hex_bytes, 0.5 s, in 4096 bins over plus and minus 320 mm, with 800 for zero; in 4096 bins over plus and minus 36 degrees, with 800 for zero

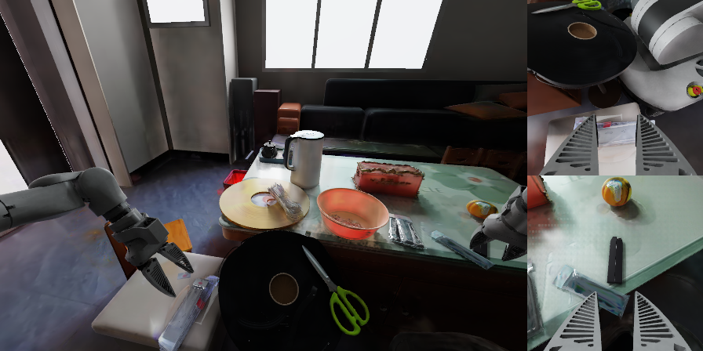R 659 478 455, 30 89 35, 76 -1 -65, 59. L -234 536 398, 50 86 -11, -36 8 -93, 66. Base. Camera 531, 0 46 89, 100 0 0

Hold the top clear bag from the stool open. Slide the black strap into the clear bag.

8B97F17D67D182288F7F27767538425BE6F5D52749800800800
